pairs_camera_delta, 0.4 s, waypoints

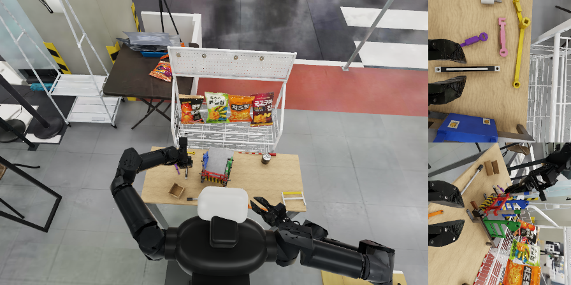R 204 301 1246, -58 -39 71, 78 -53 34, 23. L -172 145 1481, -2 28 96, 100 1 2, 26. Camera 1408, 3 -52 -85

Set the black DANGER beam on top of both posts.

R: position x=-1 y=+0 z=+0 rotation rx=-0.2 ry=+0.0 rz=+0.1 grip=+1 | L: position x=-3 y=+10 z=+33 rotation rx=+0.3 ry=-0.3 rz=-0.2 grip=+1
